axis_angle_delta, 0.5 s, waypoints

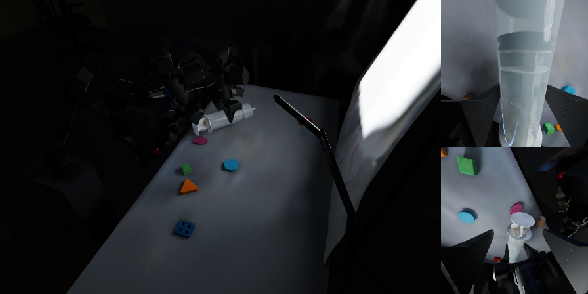R 374 54 156, 12 33 -94, -84 53 8, 86. L 459 200 79, 17 -9 -98, 75 -64 19, 63. Camera 778 -620 698, -29 69 -67, 92 39 0

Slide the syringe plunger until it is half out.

right position: 0.4 0.8 -0.6; rotation: -0.12 0.15 -0.98 2.2
left position: -0.2 -0.9 0.0; rotation: -0.21 -0.52 0.82 1.6; gripper: 2.2
